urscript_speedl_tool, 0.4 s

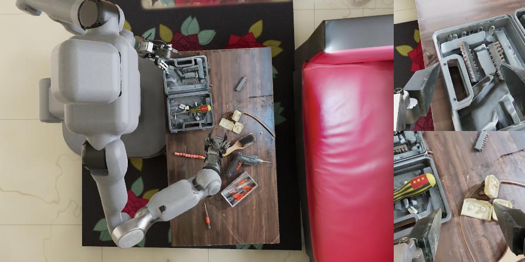R 43 1829 -15, 15 77 62, 99 -7 -15, 57. L -136 1865 304, 70 70 -14, -20 0 -98, 62. Camera 1992, -3 100 0, 100 3 0

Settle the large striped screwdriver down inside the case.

speedl(in_tool([0.014, -0.035, 0.034, 0.42, -0.09, -0.60]), a=5) # right
rq_move(93) # right
speedl(in_tool([0.005, -0.002, 0.002, 0.00, 0.01, 0.00]), a=5) # left
rq_move(75) # left
